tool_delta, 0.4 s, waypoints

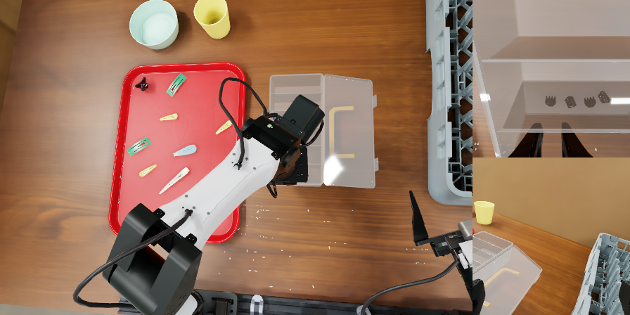R 201 663 77, -29 2 96, 93 -22 29, 94. L -57 814 133, -1 100 -1, 100 1 -3, 15. Camera 869, -18 96 20, 98 18 0

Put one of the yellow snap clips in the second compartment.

R500500500500500500500 L502498455492512502499
